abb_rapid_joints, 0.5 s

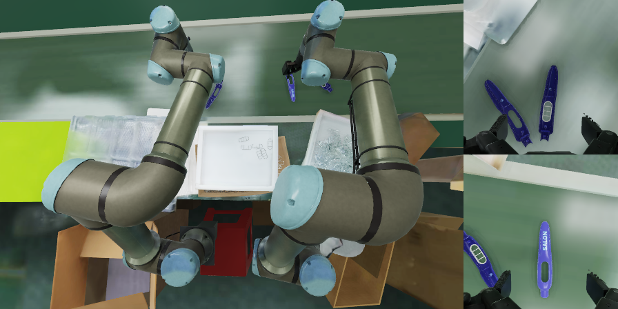R joints 80 -55 76 -114 -90 -17, 734 -215 123, 5 0 -100, -14 99 -1, 88. L joints 80 -53 72 -112 -90 48, 750 227 126, 5 0 -100, 84 54 4, 87. Camera 301 -10 894, 12 9 -99, 1 -100 -9
T_ROB_R: MoveAbsJ [80.2,-54.9,76.0,-114.4,-89.8,-17.0], vmax, fine, tool0;
T_ROB_R: g_MoveTo 87.6;
T_ROB_L: MoveAbsJ [80.0,-52.7,72.1,-112.4,-90.0,48.2], vmax, fine, tool0;
T_ROB_L: g_MoveTo 87.3;

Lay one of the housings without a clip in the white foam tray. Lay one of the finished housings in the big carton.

T_ROB_R: MoveAbsJ [81.0,-48.7,71.8,-113.9,-90.5,-16.8], vmax, fine, tool0;
T_ROB_L: MoveAbsJ [80.3,-45.8,66.4,-110.5,-90.7,54.5], vmax, fine, tool0;
